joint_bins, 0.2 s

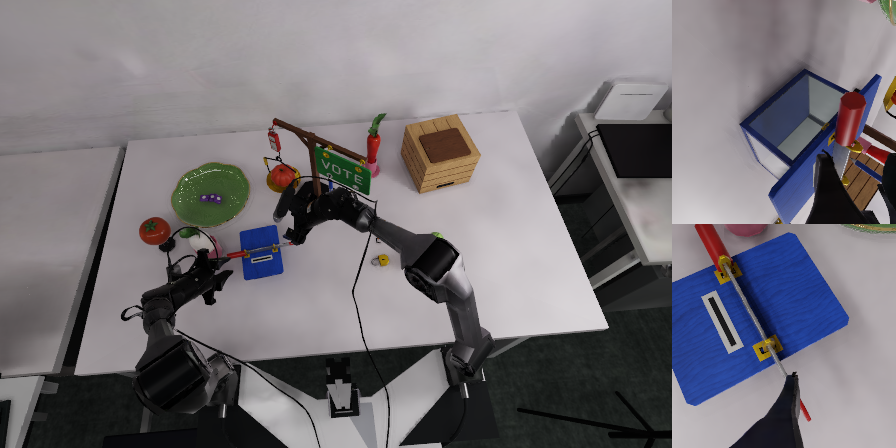R joints 41 118 -99 20 43 -38, 362 103 139, 25 53 -81, 93 -36 5, 69. L joints 36 70 -24 -70 50 6, 266 284 115, 64 -43 -64, 69 -4 72, 32. Camera -148 1 1034, 49 -1 -87, -7 -100 -3

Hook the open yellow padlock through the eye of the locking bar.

125 112 141 124 139 142 180 124 122 126 142 127 126 84
